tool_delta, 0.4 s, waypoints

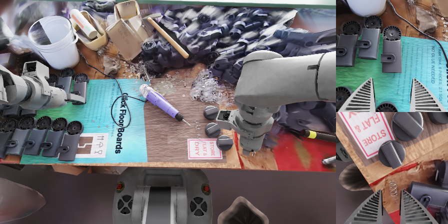R 278 632 143, 30 95 -12, 42 -2 91, 38. L -388 611 320, -3 93 35, 99 -2 14, 81. Camera 700, -1 91 41, 100 1 0

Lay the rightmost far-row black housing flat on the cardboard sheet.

R502501496498499491499 L513497506501497502501
